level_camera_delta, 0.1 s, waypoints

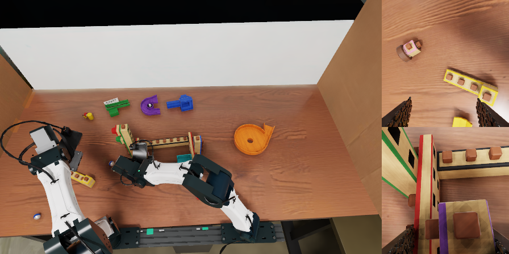R -203 888 434, -14 69 71, 99 2 17, 58. L -446 753 381, -31 82 48, 91 41 -12, 57. Camera 964, 0 83 56, 100 0 0

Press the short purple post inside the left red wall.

R506497507503502498501 L501500500500501500501
